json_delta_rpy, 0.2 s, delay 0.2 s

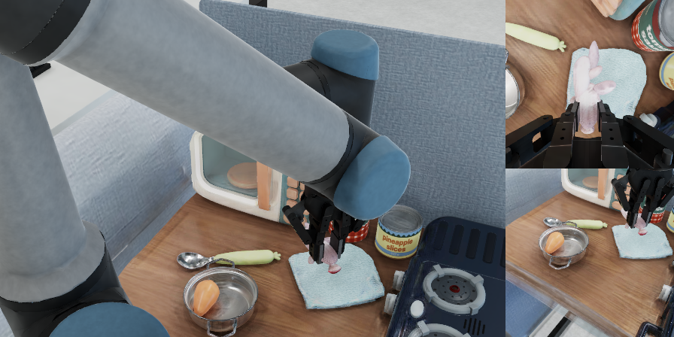R 369 -70 75, -1 1 -100, 74 -68 -1, 20. Camera -264 -266 647, 75 36 -56, 44 -90 0

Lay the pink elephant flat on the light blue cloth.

{"arm": {"position": {"x": -0.5, "y": 0.7, "z": -8.5}, "grip": 0.00}}
